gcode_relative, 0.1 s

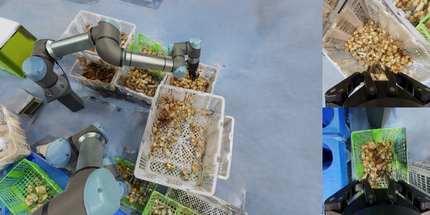R 154 -502 158, 0 0 -100, 84 54 0, 55. L 861 -49 224, 3 -16 -99, 5 99 -16, 49. Camera 348 -548 1290, 18 34 -92, 89 -46 0

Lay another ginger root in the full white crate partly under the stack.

T1 G91 G1 X0.0 Y0.0 Z0.0 A0.0 B0.0 C0.0 S54.3
T2 G91 G1 X0.2 Y10.6 Z-17.3 A-0.2 B0.1 C0.6 S8.2
